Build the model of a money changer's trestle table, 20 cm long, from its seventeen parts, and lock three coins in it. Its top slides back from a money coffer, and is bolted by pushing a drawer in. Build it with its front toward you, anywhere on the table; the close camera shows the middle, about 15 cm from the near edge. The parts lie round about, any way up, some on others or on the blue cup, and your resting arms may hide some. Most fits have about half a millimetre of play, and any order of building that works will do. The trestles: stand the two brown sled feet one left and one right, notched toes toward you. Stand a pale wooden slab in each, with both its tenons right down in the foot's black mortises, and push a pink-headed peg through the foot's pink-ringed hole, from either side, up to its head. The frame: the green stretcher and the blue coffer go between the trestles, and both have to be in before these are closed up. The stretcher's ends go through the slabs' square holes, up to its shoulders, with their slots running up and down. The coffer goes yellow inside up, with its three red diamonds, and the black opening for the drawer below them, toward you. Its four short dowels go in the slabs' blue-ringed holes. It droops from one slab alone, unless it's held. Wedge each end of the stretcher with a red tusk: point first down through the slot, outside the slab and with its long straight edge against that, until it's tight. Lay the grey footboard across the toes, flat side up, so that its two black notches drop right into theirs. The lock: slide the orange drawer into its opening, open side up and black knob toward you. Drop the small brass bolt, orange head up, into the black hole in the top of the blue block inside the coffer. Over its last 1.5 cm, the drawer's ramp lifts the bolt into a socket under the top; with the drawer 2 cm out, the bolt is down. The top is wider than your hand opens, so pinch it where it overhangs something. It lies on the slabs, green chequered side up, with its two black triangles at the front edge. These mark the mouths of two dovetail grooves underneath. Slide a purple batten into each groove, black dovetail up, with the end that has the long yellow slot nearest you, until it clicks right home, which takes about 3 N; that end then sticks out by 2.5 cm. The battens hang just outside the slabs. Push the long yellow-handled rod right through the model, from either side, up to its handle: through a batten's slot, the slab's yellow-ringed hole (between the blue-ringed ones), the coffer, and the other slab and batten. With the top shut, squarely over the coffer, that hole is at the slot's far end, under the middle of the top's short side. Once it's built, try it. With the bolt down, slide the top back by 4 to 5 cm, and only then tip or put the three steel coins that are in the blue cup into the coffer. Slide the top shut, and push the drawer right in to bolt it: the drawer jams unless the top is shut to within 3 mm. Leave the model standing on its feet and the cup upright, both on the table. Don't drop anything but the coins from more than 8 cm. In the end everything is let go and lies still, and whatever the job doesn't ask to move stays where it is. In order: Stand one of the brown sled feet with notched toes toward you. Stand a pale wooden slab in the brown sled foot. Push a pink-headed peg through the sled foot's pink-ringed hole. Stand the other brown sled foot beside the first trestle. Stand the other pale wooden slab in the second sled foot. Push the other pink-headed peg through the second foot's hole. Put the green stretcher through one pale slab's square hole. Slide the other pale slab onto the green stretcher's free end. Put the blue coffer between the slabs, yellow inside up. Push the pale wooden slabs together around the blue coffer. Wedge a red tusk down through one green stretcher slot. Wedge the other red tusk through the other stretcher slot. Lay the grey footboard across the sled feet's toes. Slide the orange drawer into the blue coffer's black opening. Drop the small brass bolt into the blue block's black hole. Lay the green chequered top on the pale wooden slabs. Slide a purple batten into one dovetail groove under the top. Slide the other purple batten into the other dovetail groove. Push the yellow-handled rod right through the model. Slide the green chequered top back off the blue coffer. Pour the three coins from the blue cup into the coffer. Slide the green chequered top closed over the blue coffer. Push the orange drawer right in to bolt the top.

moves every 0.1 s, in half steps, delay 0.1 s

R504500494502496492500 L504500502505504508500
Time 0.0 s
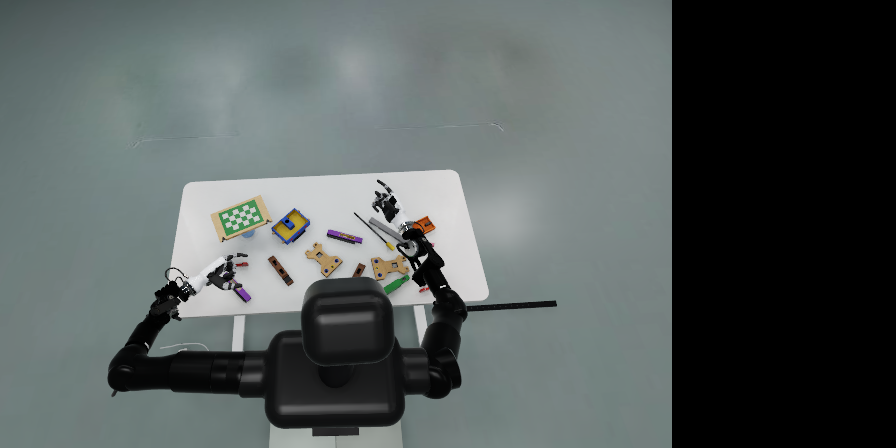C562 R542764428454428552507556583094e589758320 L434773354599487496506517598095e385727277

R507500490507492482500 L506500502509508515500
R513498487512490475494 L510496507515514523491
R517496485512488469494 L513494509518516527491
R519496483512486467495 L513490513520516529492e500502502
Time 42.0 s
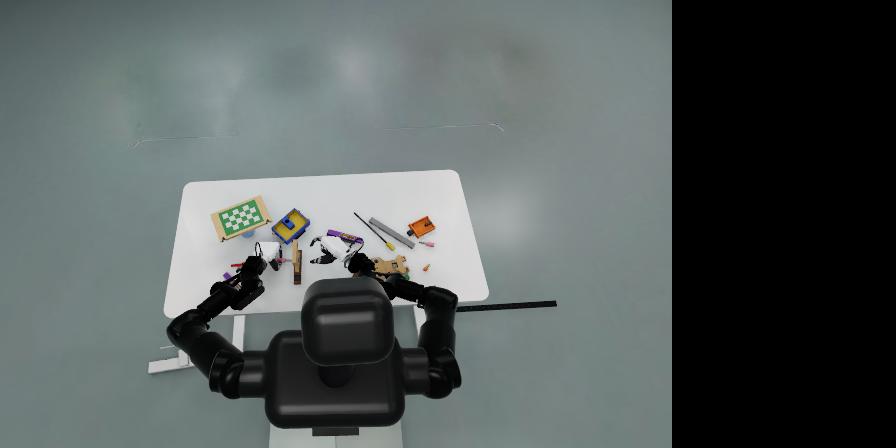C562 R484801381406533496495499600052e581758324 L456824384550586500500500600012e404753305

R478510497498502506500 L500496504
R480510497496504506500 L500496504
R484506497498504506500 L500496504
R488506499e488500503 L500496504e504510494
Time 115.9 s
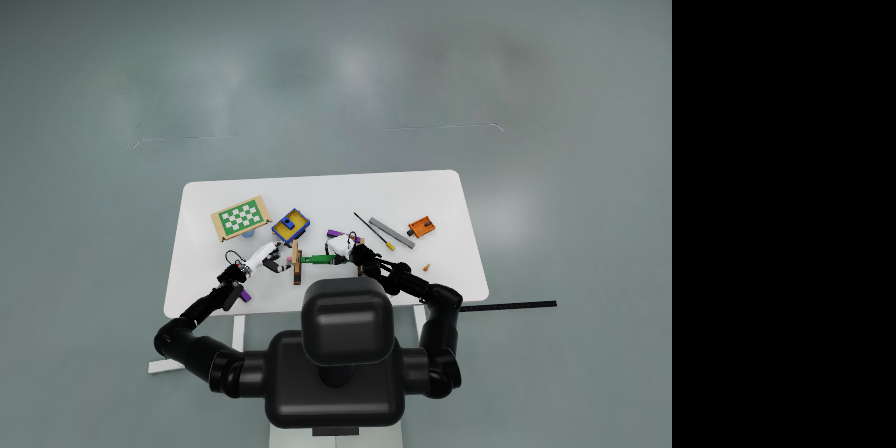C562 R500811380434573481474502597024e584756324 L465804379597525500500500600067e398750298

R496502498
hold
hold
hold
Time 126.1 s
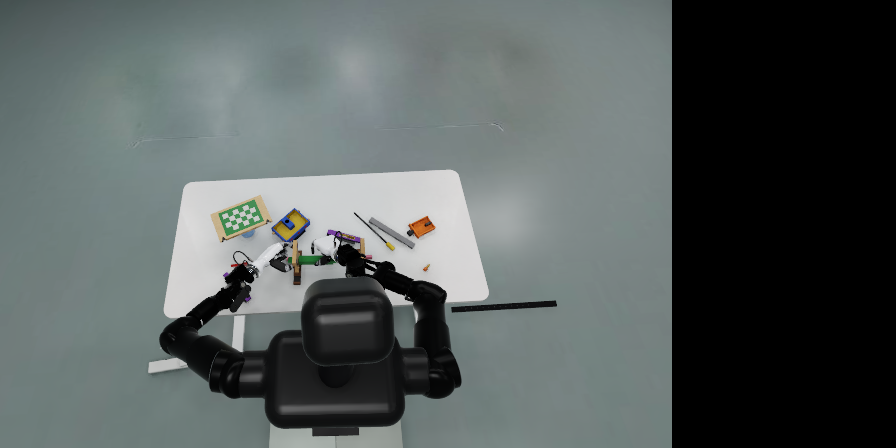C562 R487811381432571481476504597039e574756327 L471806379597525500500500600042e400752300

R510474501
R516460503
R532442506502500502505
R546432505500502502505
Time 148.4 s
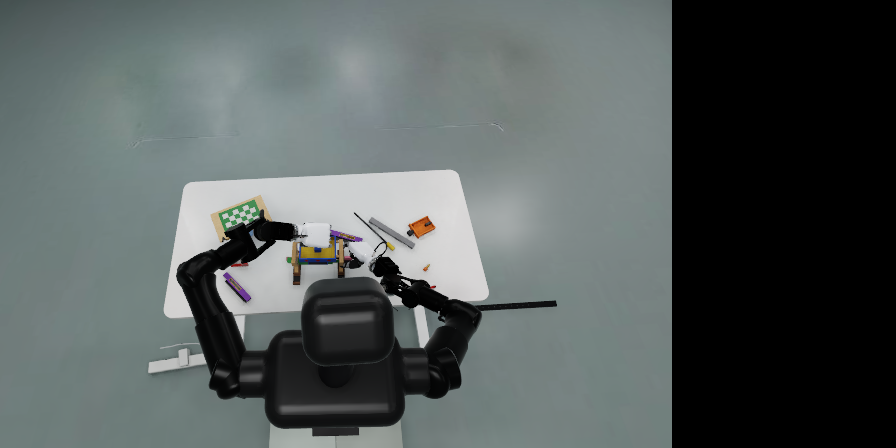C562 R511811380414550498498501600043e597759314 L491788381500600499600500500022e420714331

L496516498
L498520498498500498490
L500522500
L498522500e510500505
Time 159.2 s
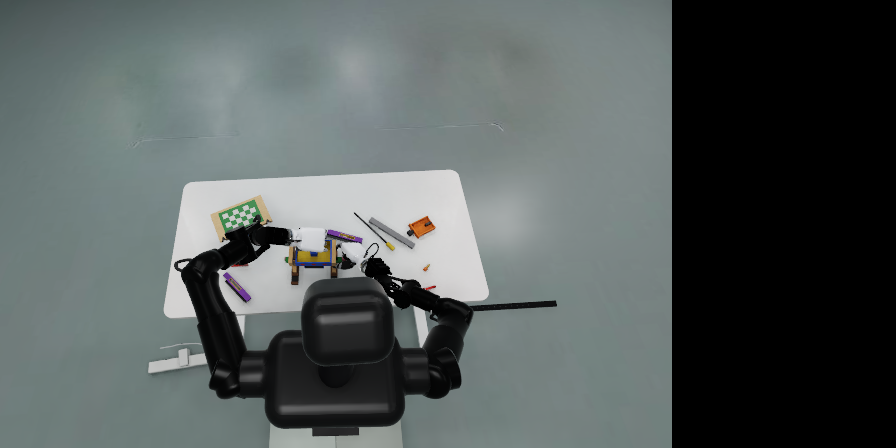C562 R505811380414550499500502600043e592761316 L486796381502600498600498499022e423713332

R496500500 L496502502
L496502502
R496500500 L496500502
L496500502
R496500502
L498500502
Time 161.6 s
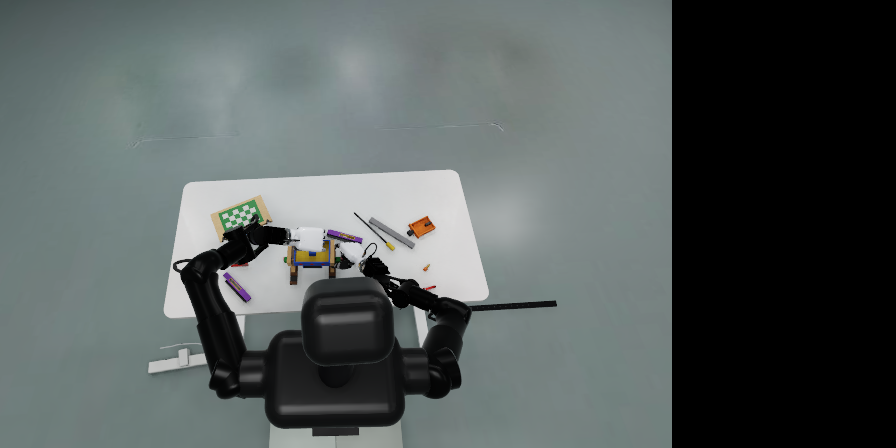C562 R504811380414550499500502600043e591761316 L485796381502600498600498497022e422713332

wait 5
L500500500
L498500502
R500500502
R498500502 L496500502
L496500502
R498500502 L494500502
R498500502 L494500502
R498500502 L494500502
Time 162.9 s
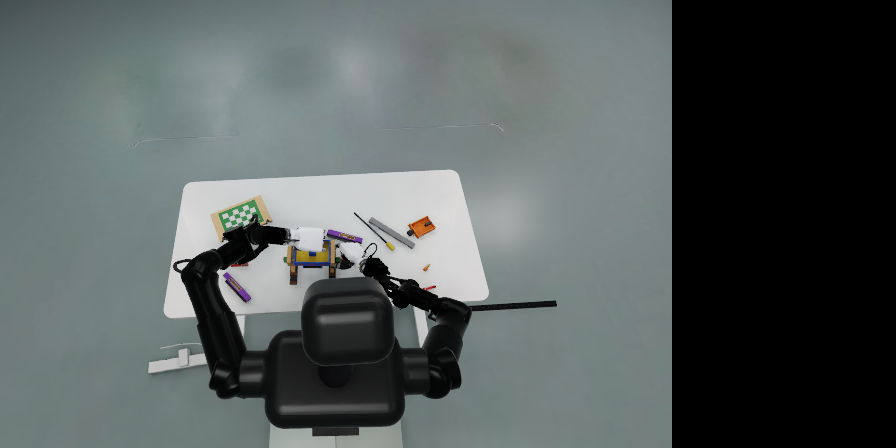C562 R503811380414550498499502600043e591761316 L485796381502600498600498497022e422713332

L494500502
R498500502 L494500502
L494500502
L494500502
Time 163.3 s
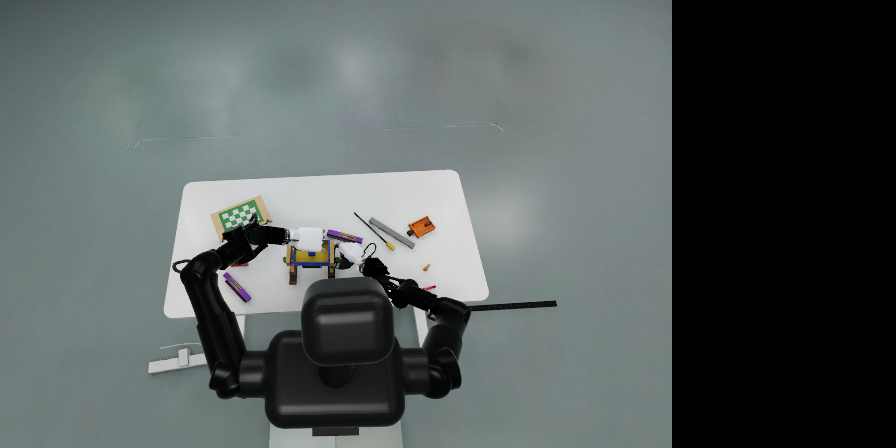C562 R503811380414550498500502600043e591761316 L485796381502600498600498498022e422713332

L496500502
L496502502
L496502502
L496500502
L496500502
L496500502
L496500502
L496500502
L496500502
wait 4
L502502502
L504500500
L504500500500498502490
hold
L502500500502498504490
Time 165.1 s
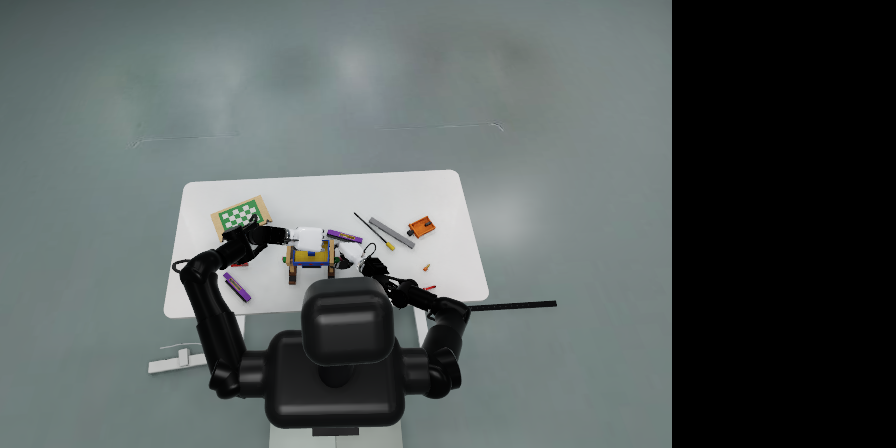C562 R503811380414550499500502600043e590761316 L484796381501600498600499498022e422713331

L502498500
L500498500
hold
R498500498 L498500500
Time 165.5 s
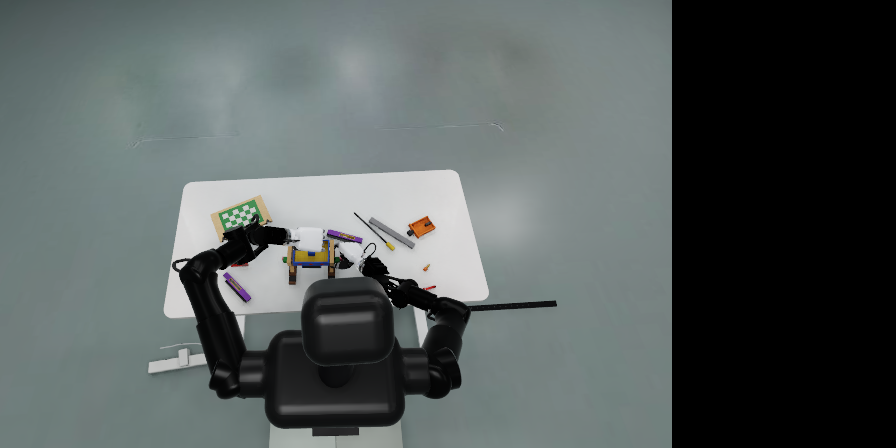C562 R503811380414550499500502600043e590761316 L484796381500600499600500499022e422712331

R496500498
L496500500
R496500500
R494500500 L496500500
R494500498
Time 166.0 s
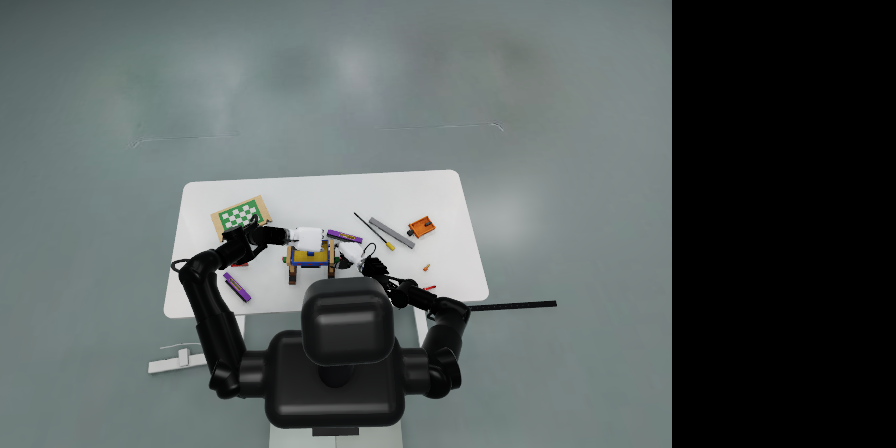C562 R503811380414550499500502600043e590761316 L483796381500600499600500499022e422712331

R494500498 L498500500
R494500498 L498500500
R494500498 L498500500
R494500498 L498500500
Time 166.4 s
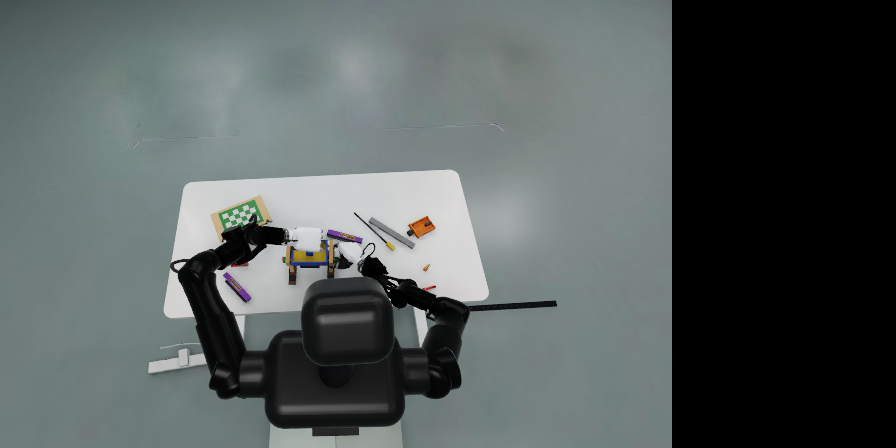C562 R502811380414550499500502600043e590761317 L483796381499600499600501499022e421712331

R494500498 L498500500
R494500498
R496500498
hold
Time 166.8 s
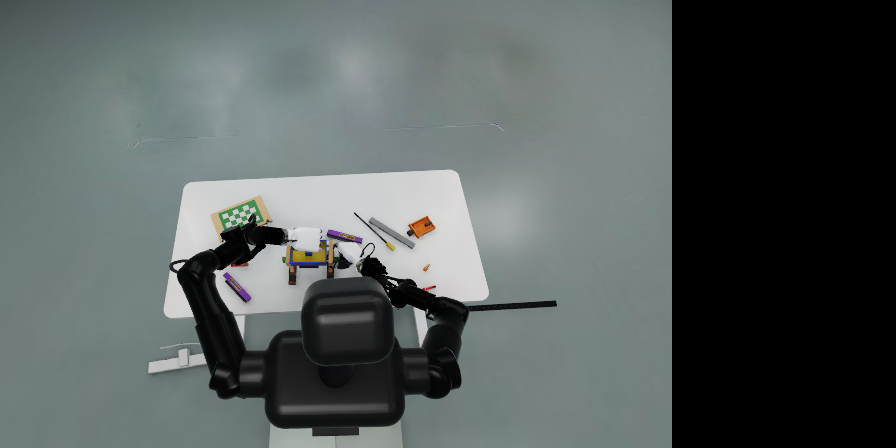C562 R502811380414551499500502600043e589761317 L482796381500600499600500499022e421712331

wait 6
R496500500
R496498500
R496498498
hold
R496500498
R496500498500498498490
R496500498
R494500498
R494500498
R494500498
R494500498
R494500498500500498490
R494500498
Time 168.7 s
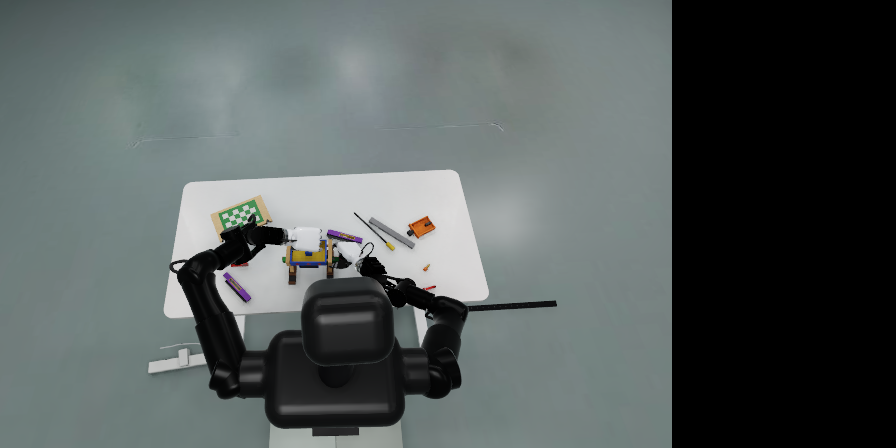C562 R501811380414552499500502600043e589761317 L482796381500600499600500499022e421712331

hold
hold
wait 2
L500500500500500500527
L500500500500500500527
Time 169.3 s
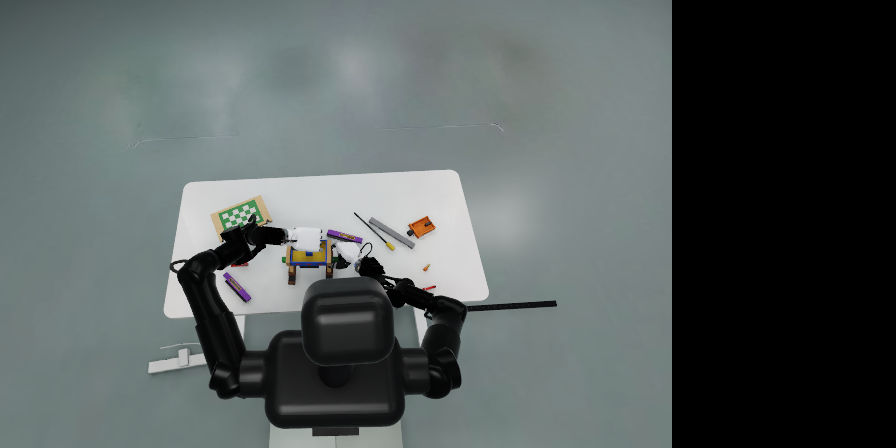C562 R501811380415552499500502600043e588761318 L482796381500600499600500499023e421712331

L500500500500500500517
L500498502500500500505
hold
hold
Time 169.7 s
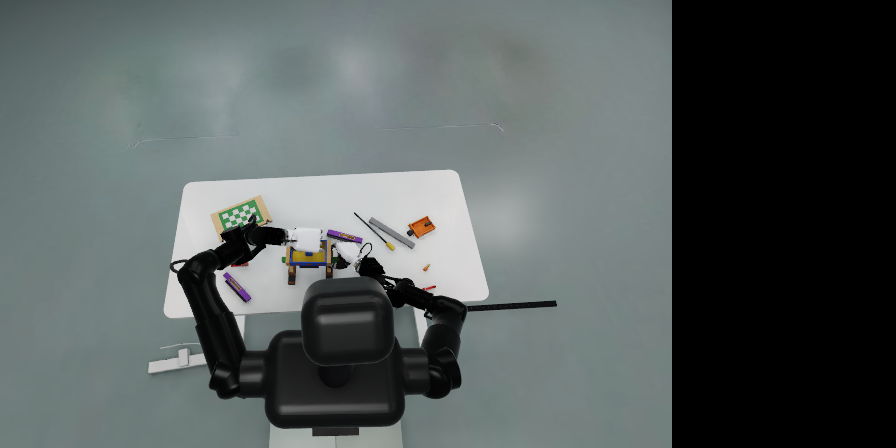C562 R500811380415552499500502600043e588761318 L483796381500600498600500499037e421712331

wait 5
L500492500
L500486500
L496472498498496498500
L492462498496494496500
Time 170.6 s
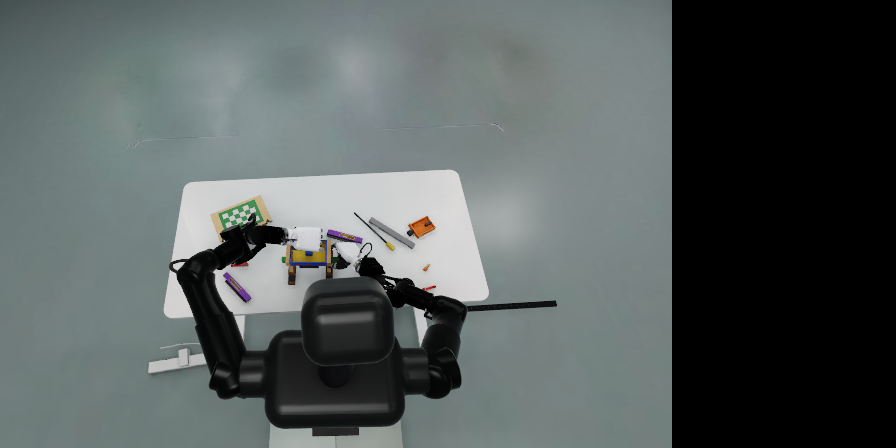C562 R500811380415552499500502600043e588761318 L483793381501600498600499499037e420711330

L478468493493488488506
L467478488491480481506
L457486483487474477507
L457486481488474475506
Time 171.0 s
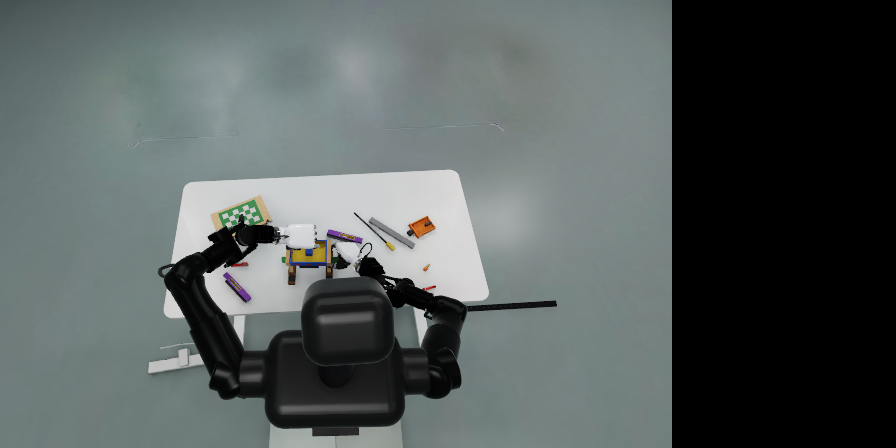C562 R500811380415552499500502600043e588761318 L479787378514599492598487512041e413709325

L455486483487472477507
L455486483487472477506
L457484485490472475507
L457486487490472475506
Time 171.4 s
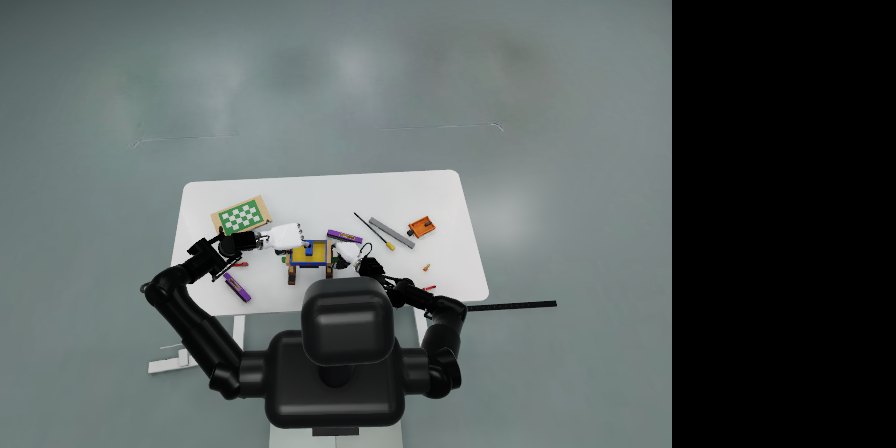C562 R500811380415552499500502600043e588761318 L472783375533594489591472531047e403710318

L457486487489470477507
L457486489489470477506
L458488491489472477507
L458494493489472479506e467516454
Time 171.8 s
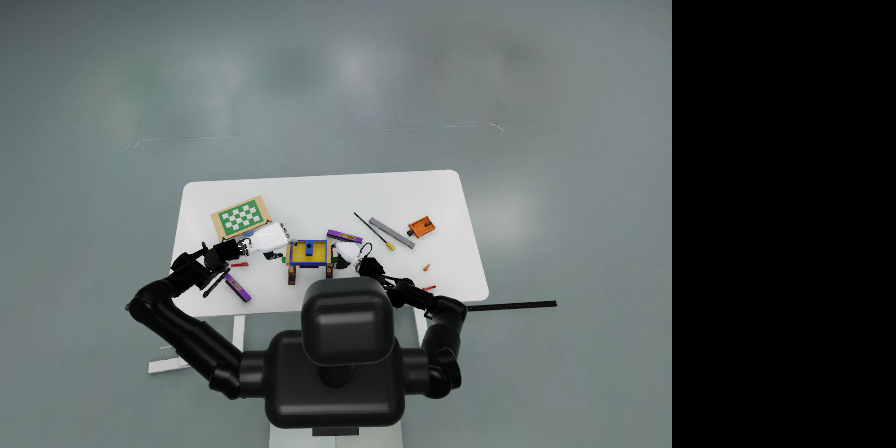C562 R500811380415552499500502600043e588761318 L465779374551586491576460551052e396711310

L462500496489470479507e471520458
L458514491483468479505
L466516496483472479506
L474518502485472479506
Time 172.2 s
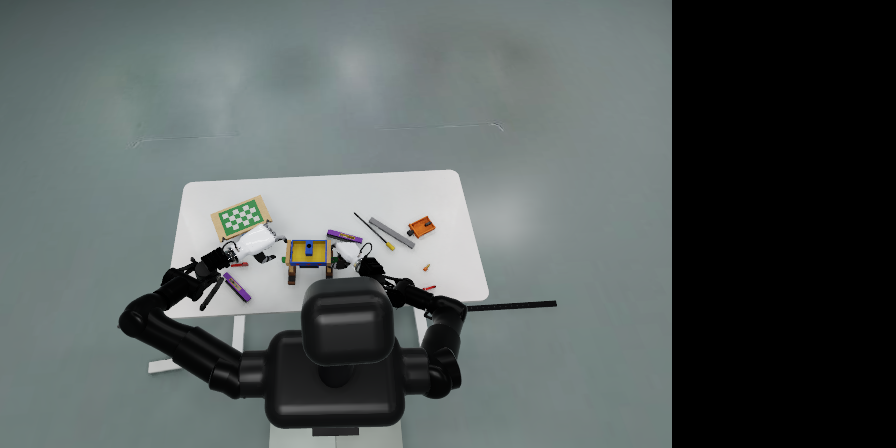C562 R500811380415552499500502600043e588761318 L459778374565576496557454569057e392714304

L480532505485472481507
L486540505483474481505
L496552508481476479500e498552500
L501560510479476479500e502562500
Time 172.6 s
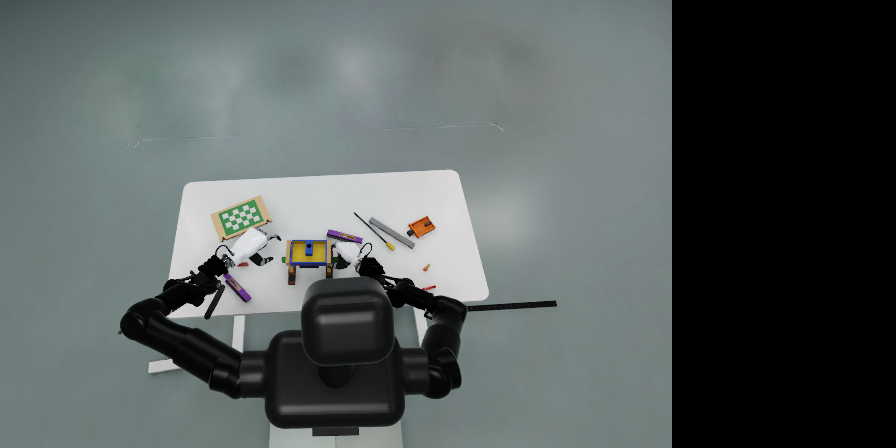C562 R500811380415552499500502600043e588761318 L457782378576564504535453581061e392720303

L504588496473476480500
L512584495475478480500
L512552497487488487500
L512544495489490491500
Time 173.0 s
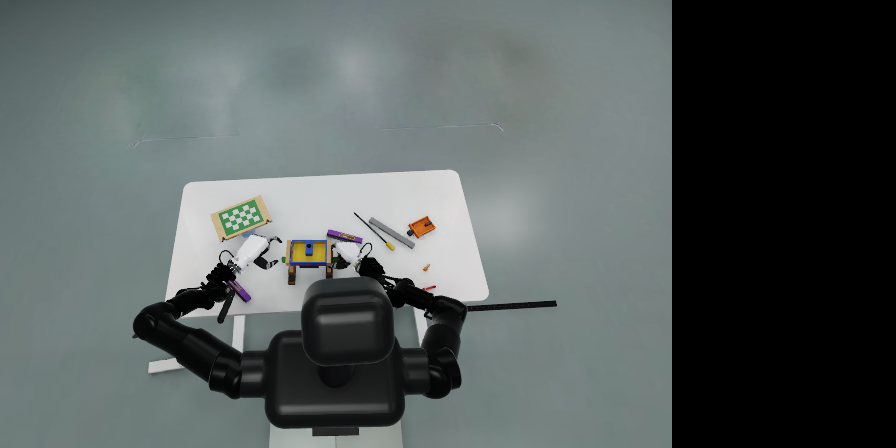C562 R500811380415552499500502600043e588761318 L458796378583555507517463591061e393731304

L510542499489488489500e507546490
L512542495489490489500e507550486
L505550486486492493500
L505532490490494495500
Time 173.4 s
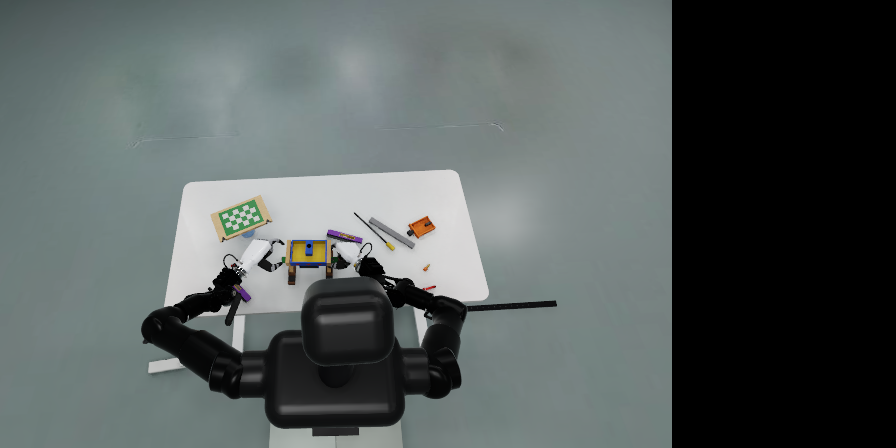C562 R500811380415552499500502600043e588761318 L459803379586550510508468595061e395737304

L506520496494496496500
L506518496496496496500
L504518496496496498500e503526486
L504516496496496498500e501526482
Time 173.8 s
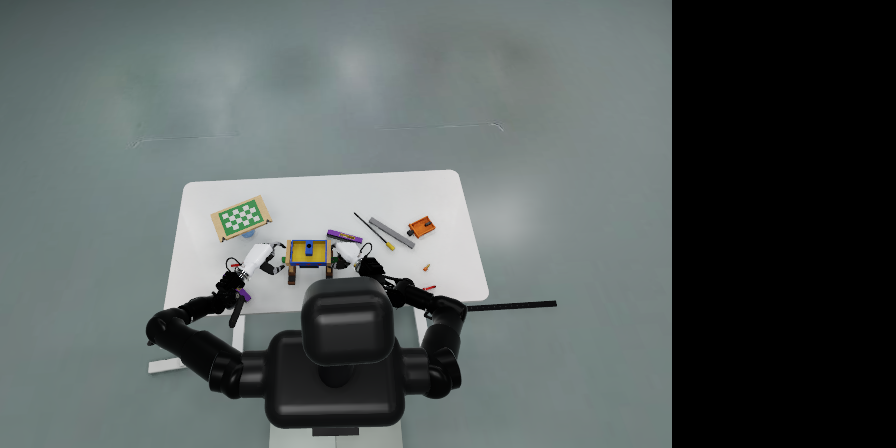C562 R500811380415552499500502600043e588761318 L461804380587548512504470595061e396741303

L501526488492496498500
L503522490492496498500
L502514498496496498500
L502512498
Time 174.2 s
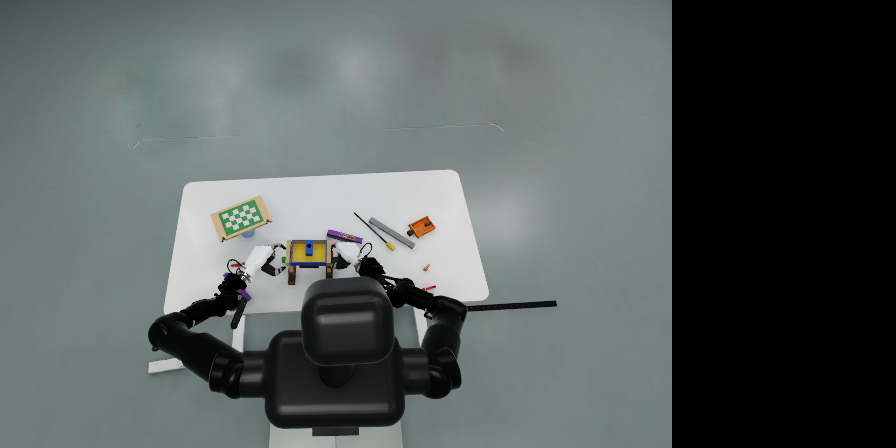C562 R500811380415552499500502600043e588761318 L461808379587547512501473596061e396744301

L502506498e501514488
Le499512488
L501510490
L502508492
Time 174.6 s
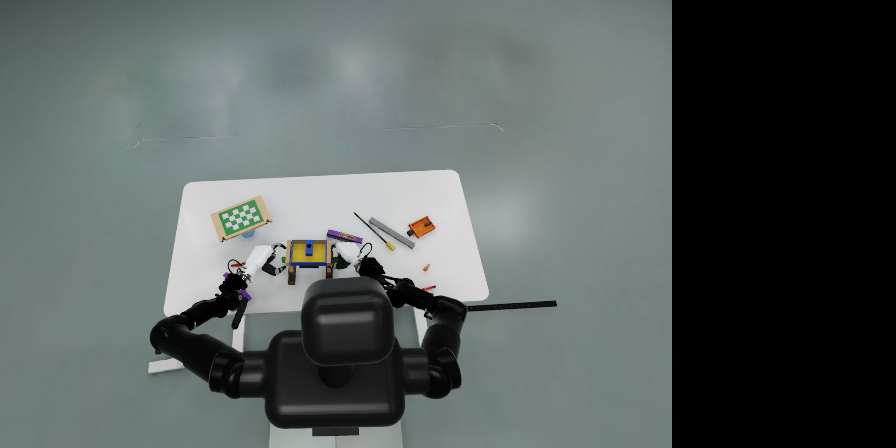C562 R500811380415552499500502600043e588761318 L461809379588547513500473596061e397746300

L502504496
L500504496
L500504496
L500504496
L500504496
L500502496
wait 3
L506506500
L514510501
L516510503498500502500
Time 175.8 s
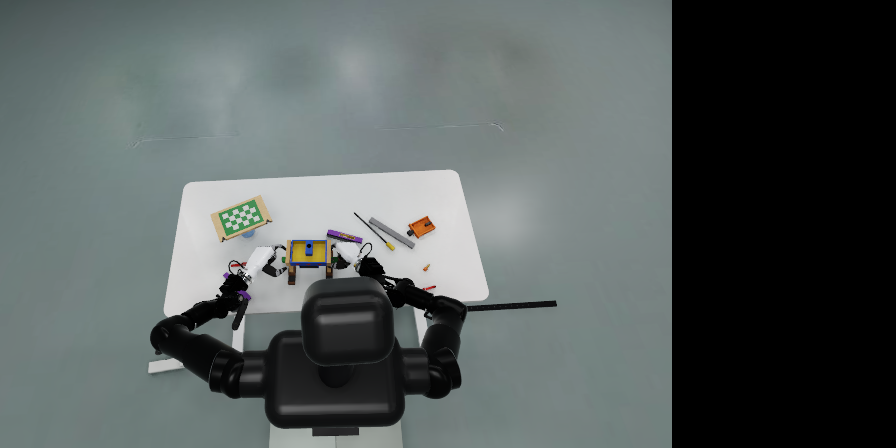C562 R500811380415552499500502600043e588761318 L462810378587547512500474597061e397747300

L510506503
L510502503e504514492
L512504503e505518490
L510512497
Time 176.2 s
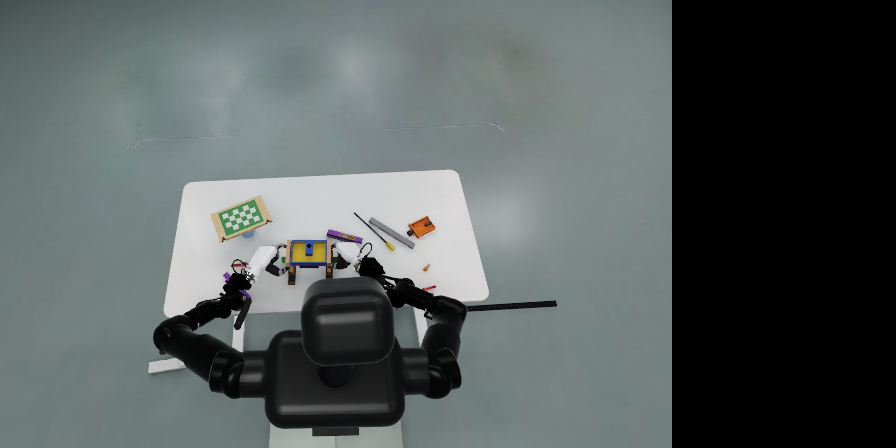C562 R500811380415552499500502600043e588761318 L464811379587548512501474597061e398748301

L510510499498500502500
L510506503
L508502502502502500460
L504500502502502500460
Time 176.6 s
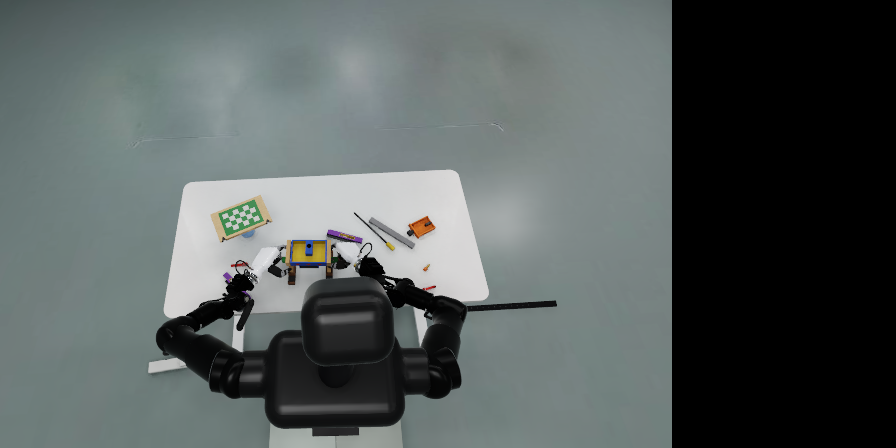C562 R500811380415552499500502600043e588761318 L466812379587549512501475597045e399750300

L500498502500500500460
L500500502500500500461
L500500500500500500461e500506494
L500500500500500500461
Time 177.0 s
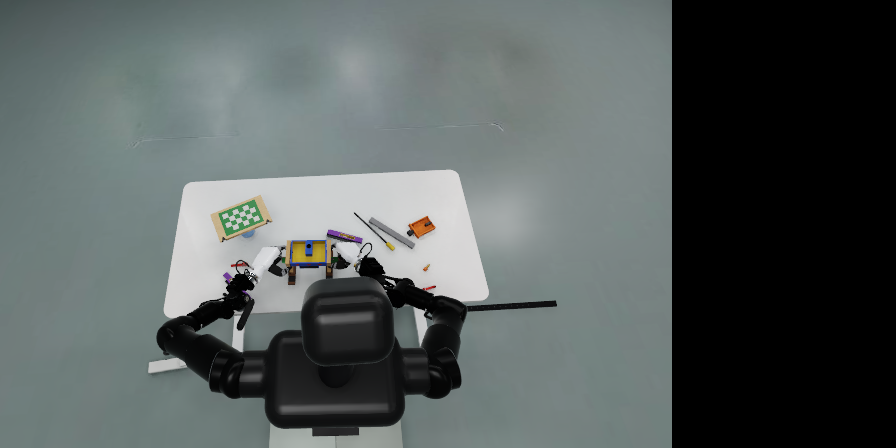C562 R501811380415552499500502600043e588761318 L466812379587549511502474597044e399750300

hold
hold
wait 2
L502500500500500502490
R498500500
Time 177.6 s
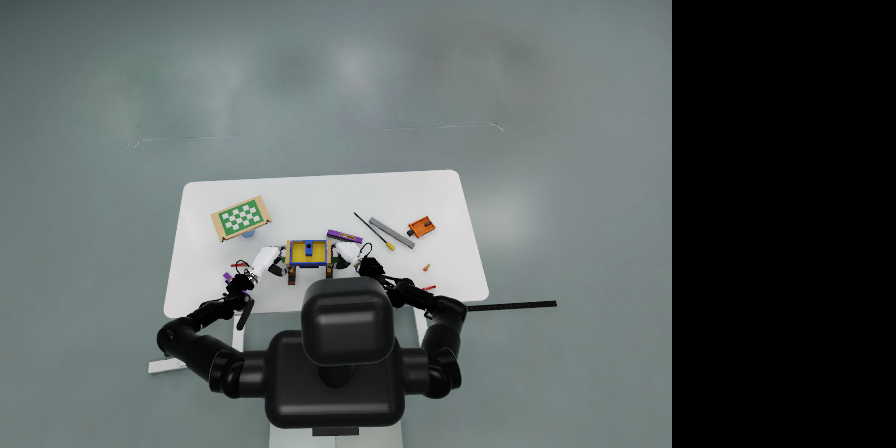C562 R501811380415552499500502600043e588761318 L466812379586549512501475597044e399751300

R496500500 L504500500498500502490
R496500500500498498490 L504502498
R496500500
hold
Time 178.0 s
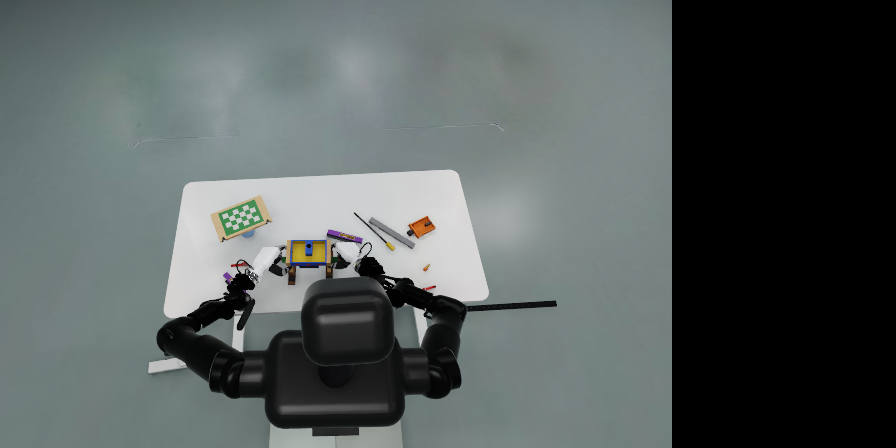C562 R500811380415553498499502600043e588761318 L466812379586550512501475597044e399750300

R496500500
R496500498
R496500498
R496500498
R496500498
R496500498
R496500498
R496500498
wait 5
R498498498 L504498498
R500496498 L506496498
R506496498 L512496499
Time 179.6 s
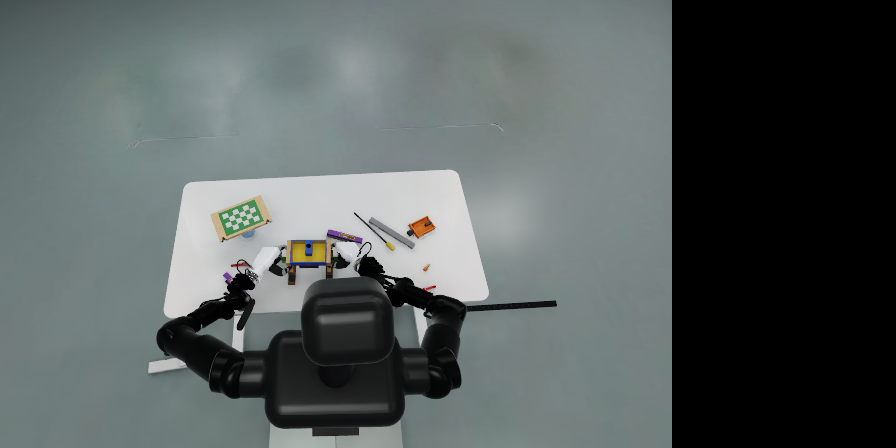C562 R500811380415553498499502600043e588761318 L466812379586550512501476597044e399750300

R510496501 L516496499
R516496501 L522496499
R518496501 L524496499500500500490
R522498501 L528496500e508518495
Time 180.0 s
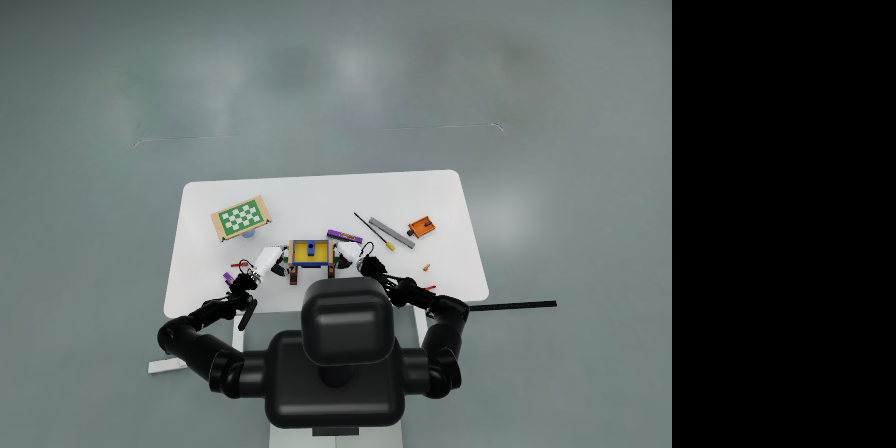C562 R503811380415553498499502600043e590760317 L469812379585551512501476597044e400751301

R522498501 L530496500e510520493
R524498501 L530500496
R526496502 L532496498
R528496502 L534496500
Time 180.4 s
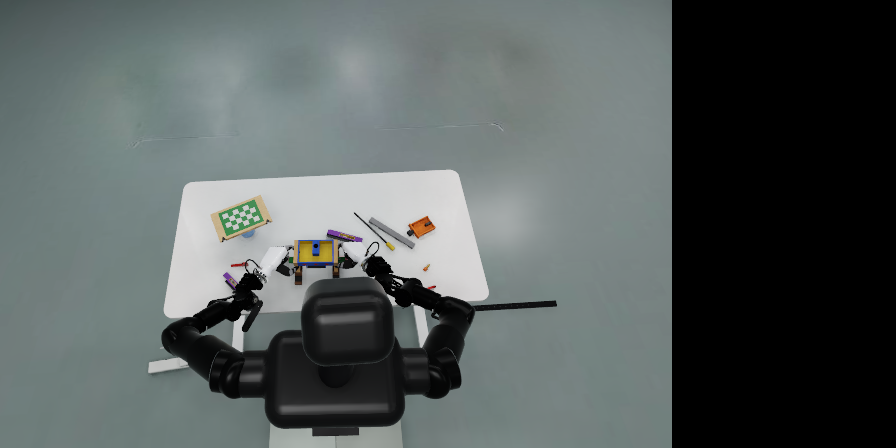C562 R508811380415553498499502600043e594759316 L473812379585551512500476597044e402754301

R528496502 L534496500
R528496502 L534496500
R528496502 L534496500e516520497
R526498504500498502490 L532496500e516522495
